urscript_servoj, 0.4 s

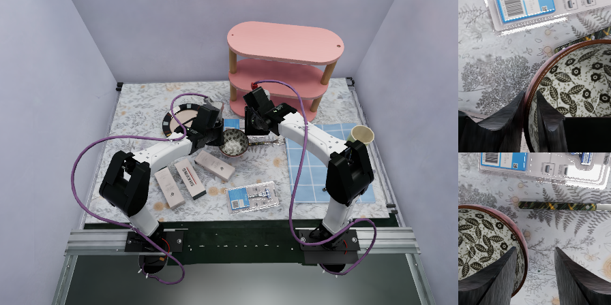R joints 37 103 87 -38 10 31, 370 -47 144, 58 19 -79, 10 -98 -17, 32. L joints -32 95 64 -14 -3 -20, 366 68 100, 63 -34 -70, -27 -94 21, 9. Camera -185 18 943, 50 2 -87, 0 -100 -2
servoj([0.6385, 1.7998, 1.5236, -0.6702, 0.1745, 0.5327]) # right
rq_move(165) # right
servoj([-0.5627, 1.6625, 1.1229, -0.2405, -0.0476, -0.3463]) # left
rq_move(229) # left

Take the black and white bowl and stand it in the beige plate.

servoj([0.6410, 1.8226, 1.5399, -0.6897, 0.1837, 0.5412]) # right
servoj([-0.5609, 1.6637, 1.1388, -0.1659, -0.0068, -0.4022]) # left
rq_move(255) # left
